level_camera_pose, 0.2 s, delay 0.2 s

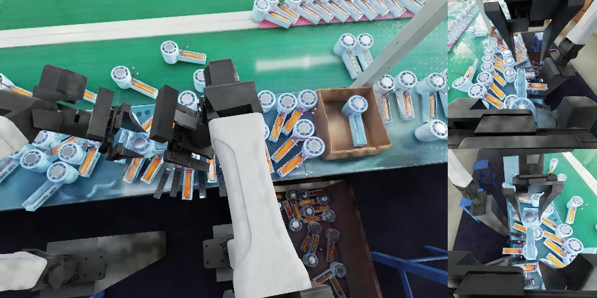R -75 494 162, -67 74 2, 7 4 100, 72. L -209 530 192, 81 58 -4, -6 2 -100, 56. Camera 671, 0 95 32, 100 0 0
R481624291433574502507504600072 L448632298581558496494502400056

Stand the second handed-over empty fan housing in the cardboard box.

R480624293431573504508501600074 L449634295581558492492498400040
